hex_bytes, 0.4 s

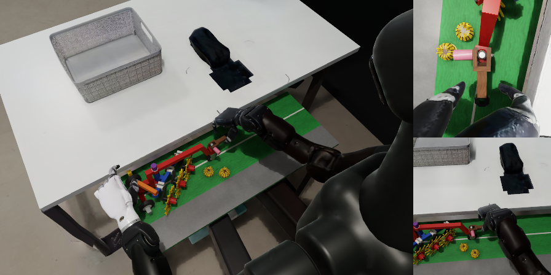R 49 905 590, -15 98 -12, -65 -1 76, 45, tips 1 81 170, -1 141 184, -14 93 121, -32 100 124, -51 106 119. L -233 810 402, 3 52 85, -67 -62 41, 51, tips -4 89 165, -5 159 169, 12 111 112, 28 109 113, 48 110 110. Camera 882, 0 84 55, 100 0 0

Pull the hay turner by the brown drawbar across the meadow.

7F681287F7FF7FE7FF8E680080080080080080080080080080080080080080080080080080080080080066D800800800800800800800800800800800800800800800
